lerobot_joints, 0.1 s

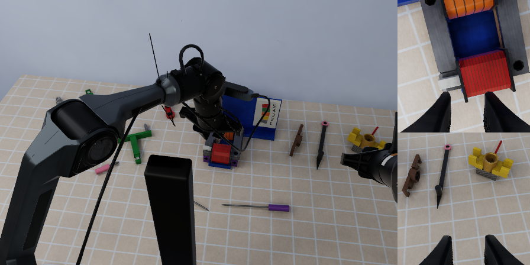R joints -3 59 -36 -4 26 7, 287 -312 210, 71 -7 -70, -9 -100 0, 25. L joints -36 125 -107 3 62 -23, 400 3 102, 23 -8 -97, -27 -96 1, 23. Camera -191 -49 766, 67 10 -74, 15 -99 0
{"right_j1.pos": -2.6, "right_j2.pos": 58.7, "right_j3.pos": -35.8, "right_j4.pos": -4.0, "right_j5.pos": 26.3, "right_j6.pos": 6.5, "right_grip.pos": 25, "left_j1.pos": -35.6, "left_j2.pos": 124.7, "left_j3.pos": -106.9, "left_j4.pos": 3.2, "left_j5.pos": 62.3, "left_j6.pos": -23.3, "left_grip.pos": 23}

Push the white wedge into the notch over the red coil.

{"right_j1.pos": -2.6, "right_j2.pos": 58.7, "right_j3.pos": -35.8, "right_j4.pos": -4.0, "right_j5.pos": 26.3, "right_j6.pos": 6.5, "right_grip.pos": 25, "left_j1.pos": -39.4, "left_j2.pos": 126.2, "left_j3.pos": -104.0, "left_j4.pos": 13.2, "left_j5.pos": 55.3, "left_j6.pos": -44.9, "left_grip.pos": 24}
